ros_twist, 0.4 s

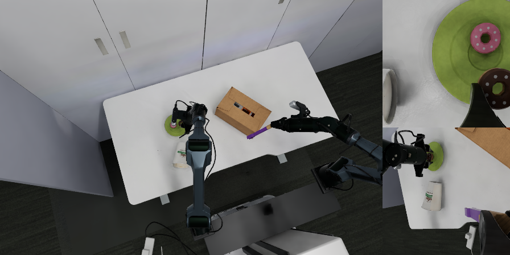R 257 -123 325, 42 58 -70, -18 -70 -69, 16. L 465 220 62, 12 31 -94, 92 -40 -1, 33. Camera 48 321 1455, 26 -9 -96, -32 -95 0

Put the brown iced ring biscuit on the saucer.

right_twist: {linear: {x: 0.000, y: 0.000, z: 0.000}, angular: {x: 0.00, y: 0.00, z: 0.00}}
right_gripper: {position: 0.000}
left_twist: {linear: {x: 0.000, y: -0.001, z: 0.000}, angular: {x: 0.00, y: 0.00, z: 0.01}}
left_gripper: {position: 0.029}
